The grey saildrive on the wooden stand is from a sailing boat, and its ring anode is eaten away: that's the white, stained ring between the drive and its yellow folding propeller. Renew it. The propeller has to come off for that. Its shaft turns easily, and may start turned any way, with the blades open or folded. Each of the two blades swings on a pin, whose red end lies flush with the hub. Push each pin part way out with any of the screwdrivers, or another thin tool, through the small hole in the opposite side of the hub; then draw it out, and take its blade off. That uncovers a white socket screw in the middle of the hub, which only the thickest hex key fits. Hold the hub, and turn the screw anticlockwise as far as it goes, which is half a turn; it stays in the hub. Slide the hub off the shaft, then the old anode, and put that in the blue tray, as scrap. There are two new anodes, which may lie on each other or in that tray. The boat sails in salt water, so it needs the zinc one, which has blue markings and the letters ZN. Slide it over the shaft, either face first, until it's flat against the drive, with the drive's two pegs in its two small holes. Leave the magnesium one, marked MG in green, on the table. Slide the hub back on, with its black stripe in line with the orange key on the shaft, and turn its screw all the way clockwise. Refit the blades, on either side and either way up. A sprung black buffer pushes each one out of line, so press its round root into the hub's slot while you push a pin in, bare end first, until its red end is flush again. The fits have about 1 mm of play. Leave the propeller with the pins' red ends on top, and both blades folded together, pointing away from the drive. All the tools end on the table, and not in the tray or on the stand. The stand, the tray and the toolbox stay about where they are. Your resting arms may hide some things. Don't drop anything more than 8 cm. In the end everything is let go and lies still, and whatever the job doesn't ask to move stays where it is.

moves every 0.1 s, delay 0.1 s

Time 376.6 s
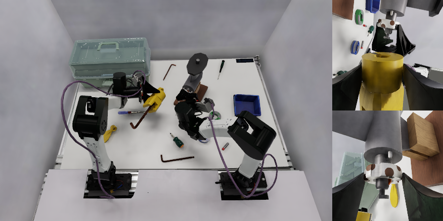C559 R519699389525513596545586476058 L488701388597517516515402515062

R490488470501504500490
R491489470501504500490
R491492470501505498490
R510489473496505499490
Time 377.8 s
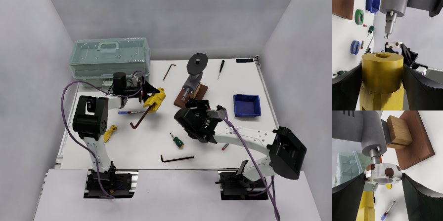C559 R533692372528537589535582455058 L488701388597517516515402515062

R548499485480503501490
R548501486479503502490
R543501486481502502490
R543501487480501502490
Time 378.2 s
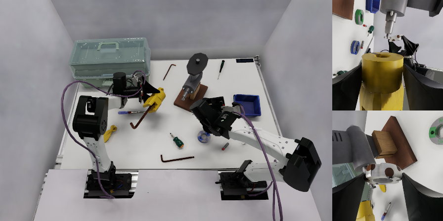C559 R548692372530553579526576440058 L488701388597517516515402515062

R542502488478499502490
R537503489480499501490
R537503489479498502490
R535504489478497503490
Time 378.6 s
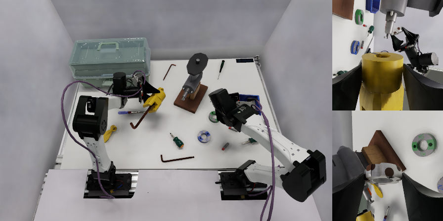C559 R560692373531565570520567429058 L488701388597517516515402515062

R532503490481497503490
R534505492480497503490
R531511493477496504490
R527511494479496504490
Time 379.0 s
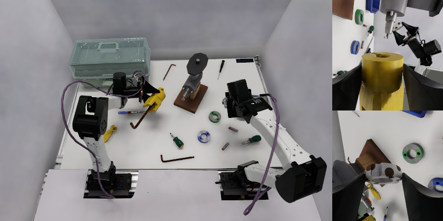C559 R573693374528578557514555418058 L488701388597517516515402515062

R529511496478497504490
R527512496478496505490
R525509497480497505490
R528512499479498506490
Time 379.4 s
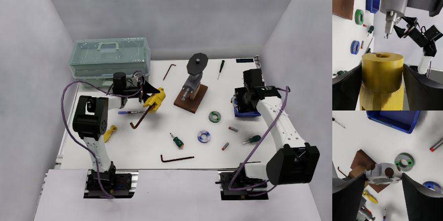C559 R585697379525587542509541409058 L488701388597517516515402515062

R526513498478498507490
R524511499480498506490
R524514501480499506490
R522515501479498507490
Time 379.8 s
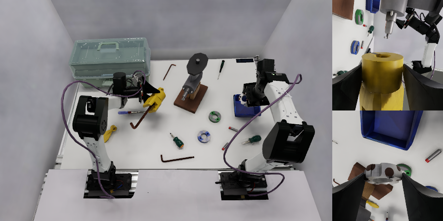C559 R595701384520594528506527404058 L488701388597517516515402515062

R520512503480499507490
R519516504480500506490
R513517499481499506490
R509515497483499506490
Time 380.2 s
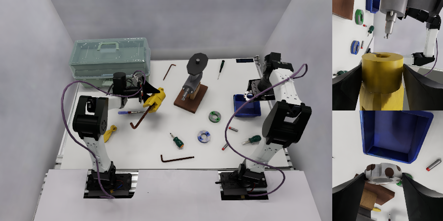C559 R604707392516598515504515401058 L488701388597517516515402515062

R506511494485500505490
R502509490487500504490
R499508488489500503490
R497508486490499503490
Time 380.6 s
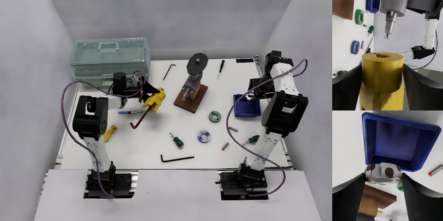C559 R606712395513599508503508400058 L488701388597517516515402515062

R497507486491500502490
R498506488492500502490
R498505489492500502490
R499506490493500502490
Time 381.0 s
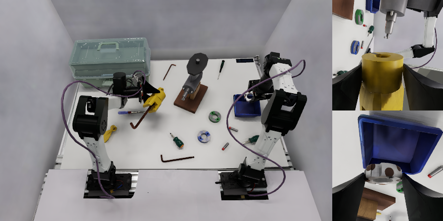C559 R606715395512599505503505400058 L488701388597517516515402515062

R499505491493500502490
R499502490494500501490
R498499490494500501490
R498497491495500501490
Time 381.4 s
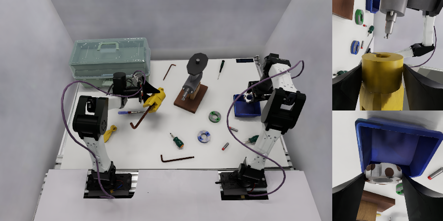C559 R607718395511599503503503400058 L488701388597517516515402515062

R498497490495500501490
R498497490495500501490
R497497489495500501490
R497497489495500501490
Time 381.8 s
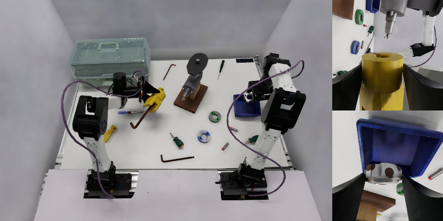C559 R607717396511599504503504400058 L488701388597517516515402515062

R497498489495500501490
R498499490495500501490
R499500493497500500490
R499501496
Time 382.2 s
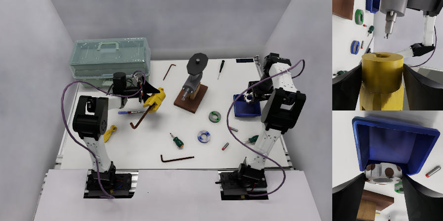C559 R606716394510599501503500400058 L488701388597517516515402515062

R500501498
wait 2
R498506495498499500490
R496511491496498499490
R495519490495498499490
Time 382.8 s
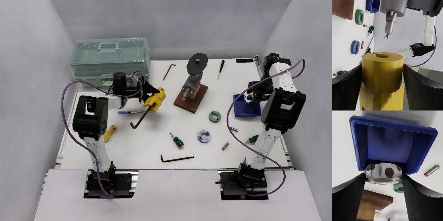C559 R606717393510599500503500400058 L488701388597517516515402515062

R496525490496498499490
R497528494498498499490
R499529497500497498490
R499529501501497498490
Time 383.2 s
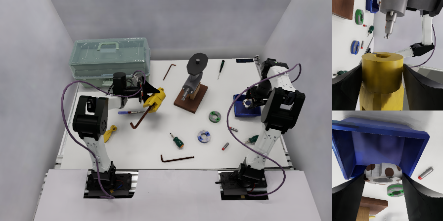C559 R605723389509599494504493400058 L488701388597517516515402515062

R500529502502497498490
R499529503502497498490
R499531502502497498490
R500519508503498498490
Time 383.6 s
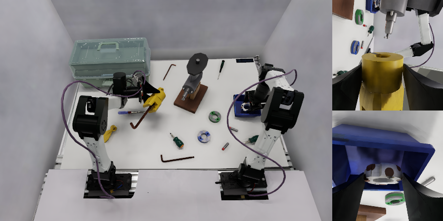C559 R605731387510599494505493400058 L488701388597517516515402515062

R502507515506499499490
R502500515506499499490
R501498513505499499490
R500499511504499499514
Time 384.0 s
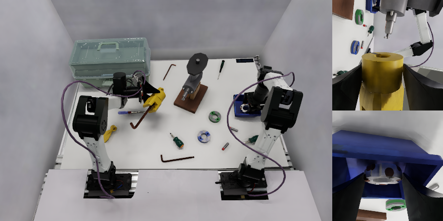C559 R606733388510599495506495400058 L488701388597517516515402515062

R499498511504499499511
R499498510504499499510
R499498510504499499500
R500499509503499499500
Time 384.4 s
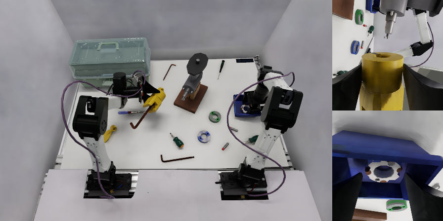C559 R606733389511599497506496400069 L488701388597517516515402515062

R500499507
R499499505
R498501501
R499495499500500500500
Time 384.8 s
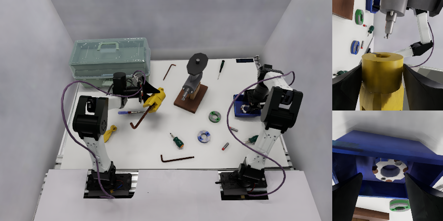C559 R606732391511599499506499400069 L488701388597517516515402515062

R500487500
R500473498
R500460497
R496454491499500501500
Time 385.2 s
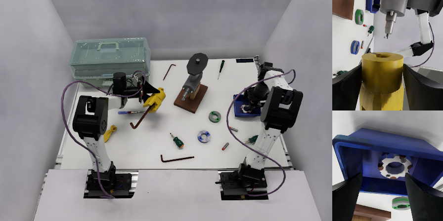C559 R607728394512599502506501400069 L488701388597517516515402515062

R492450486498499502500
R483462478496495503513
R475473473495492504513
R465484467494488506510
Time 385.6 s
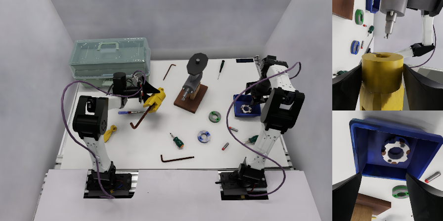C559 R605720393512599502508501400076 L488701388597517516515402515062

R459490462494485508500
R458493460493485508500
R458493460494485508500
R458493462495485508500
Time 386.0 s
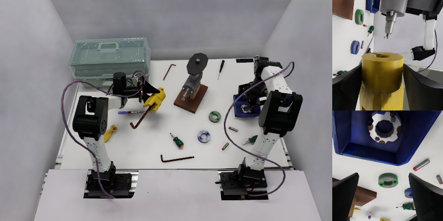C559 R594718387508600499523497403081 L488701388597517516515402515062

R458494461495485509500
R457494462495485509500
R458495462495484509500
R458495462495485509500
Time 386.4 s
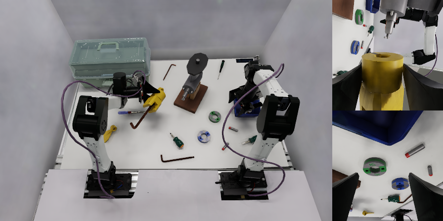C559 R582718379503600496538495408081 L488701388597517516515402515062

R458495461494485509500
R459495460494485509500
R460495460494485509500
R460495459493485509500
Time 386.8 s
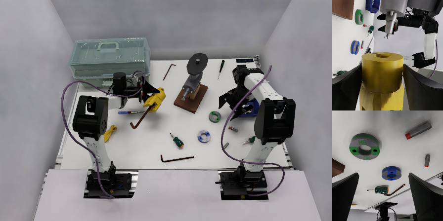C559 R567718370497600493556496417081 L488701388597517516515402515062

R460495459493485509500
R461495460493486509500
R463498459493487508500
R468499462493489508500
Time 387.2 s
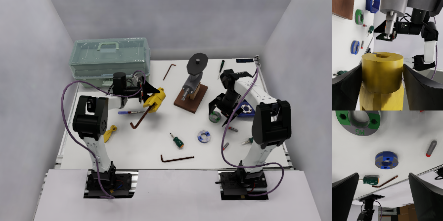C559 R555718363493599489569497428081 L488701388597517516515402515062

R473500466494491507500
R480500473495493506500
R486503478496496505500
R490505483497497504500
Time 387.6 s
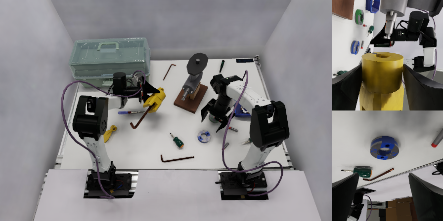C559 R547719356490598484576497435081 L488701388597517516515402515062

R493507484498499504500
R494507486498499504500
R494507487498499503500
R494506488498499503500
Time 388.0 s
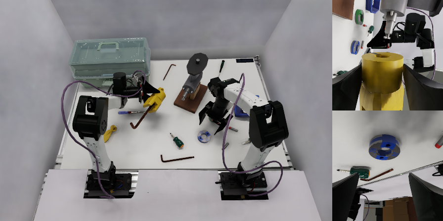C559 R546722355490598483577497437081 L488701388597517516515402515062

R494506488498499503500
R496507487497500503500
R497505487497500503500
R498502488497501502500
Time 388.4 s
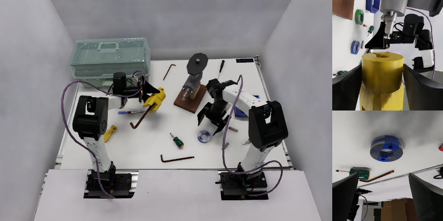C559 R544724354489598484579499438081 L488701388597517516515402515062

R499501489497501502500
R499500488496501502500
R500500488496501502500
R500500488496501502500
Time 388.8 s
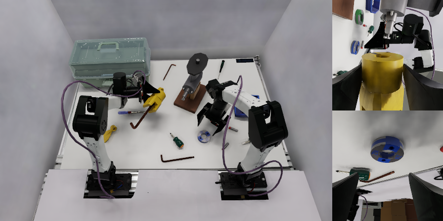C559 R544724354489598484579499438081 L488701388597517516515402515062

R500500489497501502500
R500498493
R500497497
R500496500
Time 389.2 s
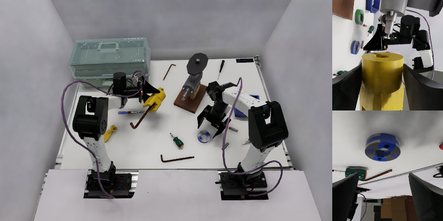C559 R544725351487597481578498438081 L488701388597517516515402515062

R500498500
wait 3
R499510499499494499500
R498519499499488499500
R499521499499488499500
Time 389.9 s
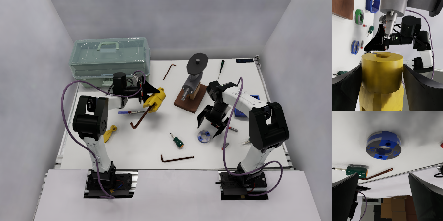C559 R544724351486597481580500440081 L488701388597517516515402515062

R499526500499487499500
R500527501500489499500
R500526502501489499500
R500525502501491499500
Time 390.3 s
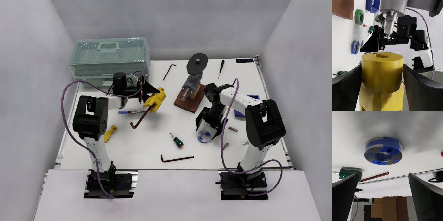C559 R543729350488597479585500447081 L488701388597517516515402515062

R501523502501493498500
R501522502500495498500
R502519502500496498500
R502519502500497498500
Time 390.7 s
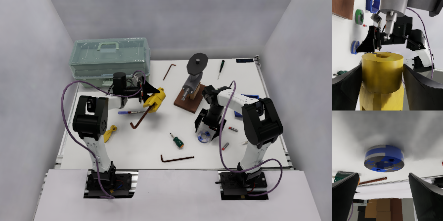C559 R542733350488597479587500451081 L488701388597517516515402515062

R502519501500498497500
R502518501500498497500
R502516501500498497500
R502514501500498497500
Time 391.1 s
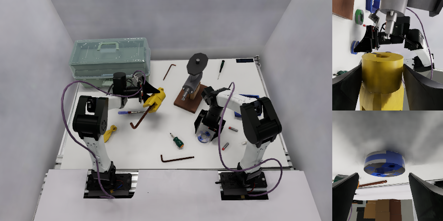C559 R542735350488597479588501452081 L488701388597517516515402515062

R502512501500498497500
R503512501499498497500
R503512501499499497460
R503510501499499498460
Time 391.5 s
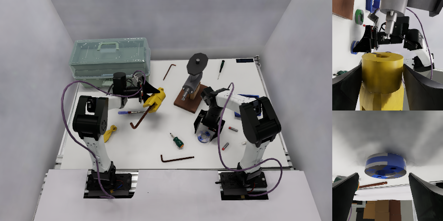C559 R542736350489597479588500452070 L488701388597517516515402515062

R502505501500499499460
R502504501500499499460
R502504500500499499460
R502504500500499499460
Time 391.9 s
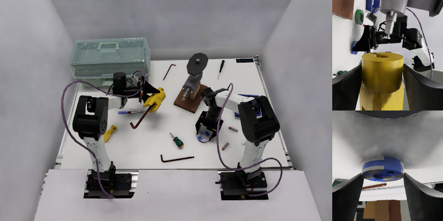C559 R542737350489597478588499452064 L488701388597517516515402515062

R502504500
R502504500
R502504500
R502504500
R502504500
R502504500
R502504500
R502504500
R501491501502500499490
R500479501503501499490
R495473505509503499490
R491467508515506500490
R485465512521510501490
R483469514524514502490
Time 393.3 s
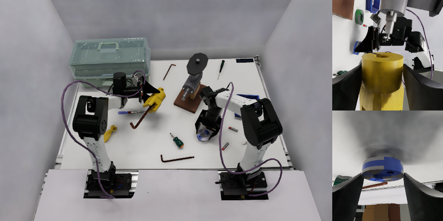C559 R540731351490599489588504452064 L488701388597517516515402515062

R482476515525516502490
R482480518526517502490
R480479523528518503490
R479477527530518503490
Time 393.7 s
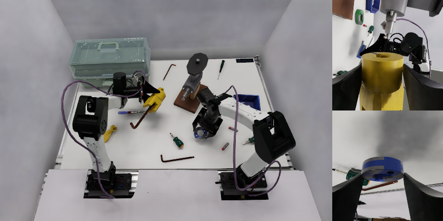C559 R536726351490599510583514446064 L488701388597517516515402515062

R479475529531519504490
R479474530531519505490
R481473530532519505490
R481471531533520506490
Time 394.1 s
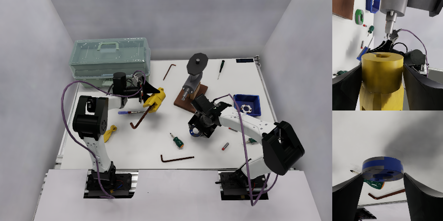C559 R531723353492595531578525442064 L488701388597517516515402515062

R481469532533520506490
R481467533534520507490
R481466533534520507490
R482464532535520508490
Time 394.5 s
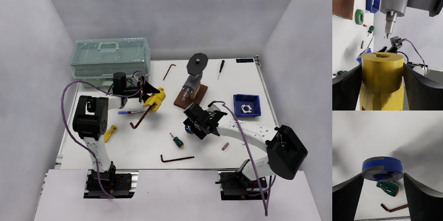C559 R525719357498583556571541442064 L488701388597517516515402515062

R483463532535520508490
R484463532536521508490
R485464531535521508490
R486466529535521507490
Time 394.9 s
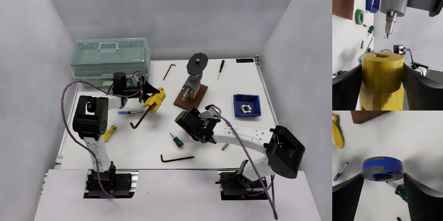C559 R519714361504565576564557448064 L488701388597517516515402515062

R486464528535520508490
R486460528536520509490
R485457527536520509490
R484454526537520510490
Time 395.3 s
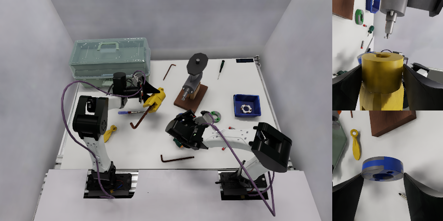C559 R515712364514545588559568456064 L488701388597517516515402515062

R486452530535518511490
R491451531532517512490
R496454527526514511490
R501460524519511509490
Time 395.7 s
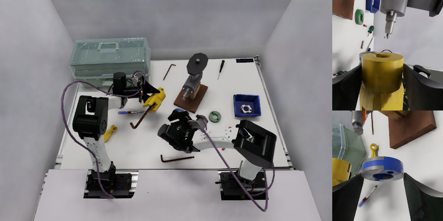C559 R511707369521524595553579468064 L488701388597517516515402515062

R505467523514509507490
R509473522511508506490
R510479519509507504490
R511484516507506503490
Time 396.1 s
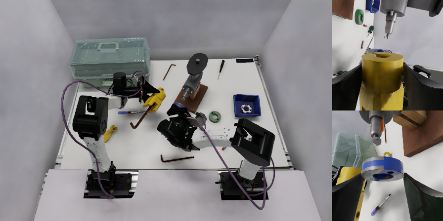C559 R511702374523518596548583473064 L488701388597517516515402515062

R510485515506505502490
R510486515506505502490
R509487514505505503490
R506488511505504503490
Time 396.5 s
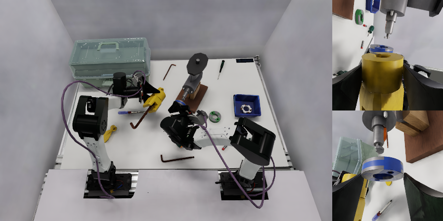C559 R513701376525516596548583474064 L488701388597517516515402515062

R505489508504504503490
R504490506504503503490
R504491506504503503490
R504491506504503503490
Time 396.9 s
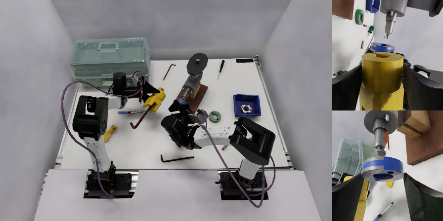C559 R513701377525515596548584474064 L488701388597517516515402515062

R504490506503504503490
R504491505503504503490
R504492503502503502490
R502493502502502502490
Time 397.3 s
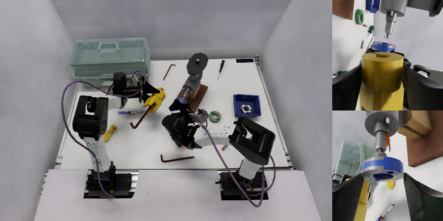C559 R514700378527514595547584475064 L488701388597517516515402515062

R500493502502501502490
R499494501502501502490
R499495501
R499496501
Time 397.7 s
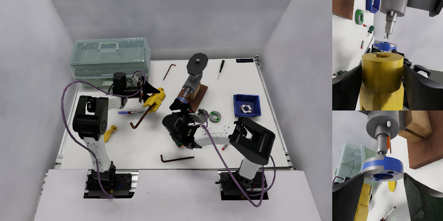C559 R514699378528513595546585475064 L488701388597517516515402515062

R498497500
R498498500
R498498500
R498498500
R499498500
hold
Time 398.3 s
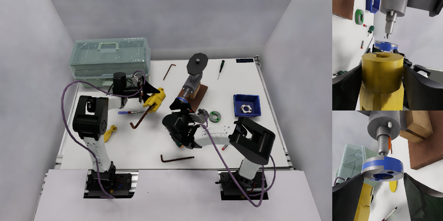C559 R514699378528512595545586476064 L488701388597517516515402515062

hold
hold
R503500508
R507500515499499501490
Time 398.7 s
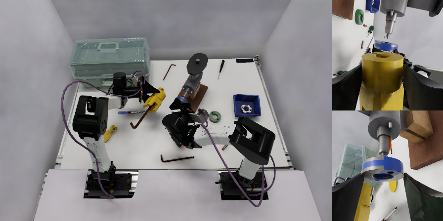C559 R514699378528512595546585476064 L488701388597517516515402515062

R510501520
R509504520499497501490
R506504517499497501490
R503505510500497501490
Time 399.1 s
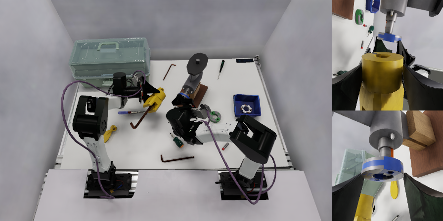C559 R517698385529513595546585475064 L488701388597517516515402515062

R503505508500497502490
R502505507500497503490
R503505510500497504490
R504503511501498504490
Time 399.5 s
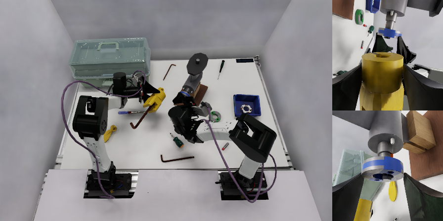C559 R518698386528513595548584474063 L488701388597517516515402515062

R505502512501498505490
R503502510501497504490
R498503505501497504490
R498503503501497504490
